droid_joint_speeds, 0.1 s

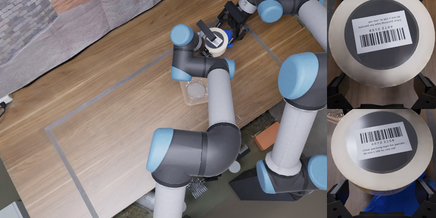R joints -211 -57 85 -102 -65 -125, 649 -359 107, 0 49 -87, 100 0 0, 79. L joints -220 -44 74 -140 -112 45, 648 -249 98, 0 -49 -87, -100 -1 0, 79. Camera 238 248 1252, 24 -16 -96, -57 -82 0

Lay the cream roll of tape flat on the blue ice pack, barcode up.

[-0.05, 0.11, -0.13, 0.04, -0.01, -0.05, 0.07, -0.03, 0.13, -0.19, 0.04, 0.01, -0.03, 0.07]
